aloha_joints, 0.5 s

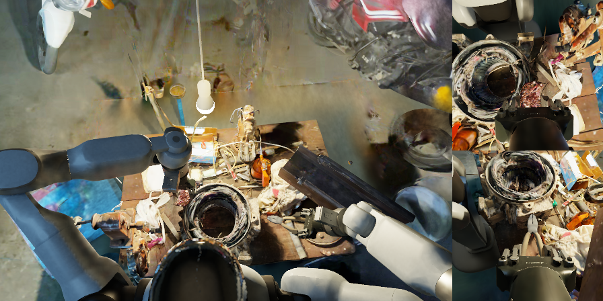R joints -56 -45 -14 137 57 3 -30, 237 -280 198, 21 42 -88, 95 -29 10, 49. L joints 125 54 -89 -114 -19 -27 71, 328 91 229, -13 -2 -99, 10 99 -3, 45. Camera -2 -31 1217, 46 -2 -89, -2 -100 2
[2.175, 0.944, -1.554, -1.995, -0.337, -0.463, 1.241, 0.44, -0.970, -0.784, -0.246, 2.397, 0.989, 0.051, -0.518, 0.48]

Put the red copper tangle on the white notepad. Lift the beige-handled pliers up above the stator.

[2.277, 0.921, -1.438, -1.833, -0.114, -0.402, 1.121, 0.00, -1.044, -0.728, 0.128, 2.388, 1.297, -0.163, -0.583, 0.06]
